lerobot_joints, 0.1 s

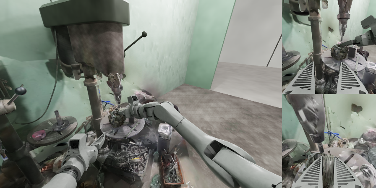R joints -7 -11 -43 -82 49 -45 -9, 722 160 84, 66 59 -47, 61 -78 -13, 34. L joints 93 11 -3 -154 -15 36 14, 476 258 96, 96 5 -28, 6 -100 0, 79. Base. Camera 29 25 546, 91 -1 -42, 0 -100 1
{"right_j1.pos": -6.7, "right_j2.pos": -11.3, "right_j3.pos": -43.1, "right_j4.pos": -82.2, "right_j5.pos": 48.8, "right_j6.pos": -44.7, "right_j7.pos": -8.7, "right_grip.pos": 29, "left_j1.pos": 93.1, "left_j2.pos": 10.9, "left_j3.pos": -3.4, "left_j4.pos": -153.9, "left_j5.pos": -15.0, "left_j6.pos": 35.8, "left_j7.pos": 14.0, "left_grip.pos": 66, "forward.pos": 0.0, "left.pos": 0.0, "turn_left.pos": 0.0}

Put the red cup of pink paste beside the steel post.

{"right_j1.pos": -6.4, "right_j2.pos": -11.0, "right_j3.pos": -43.5, "right_j4.pos": -81.0, "right_j5.pos": 48.4, "right_j6.pos": -44.1, "right_j7.pos": -8.2, "right_grip.pos": 0, "left_j1.pos": 93.1, "left_j2.pos": 10.9, "left_j3.pos": -3.4, "left_j4.pos": -153.9, "left_j5.pos": -15.0, "left_j6.pos": 35.8, "left_j7.pos": 14.0, "left_grip.pos": 67, "forward.pos": 0.0, "left.pos": 0.0, "turn_left.pos": 0.0}
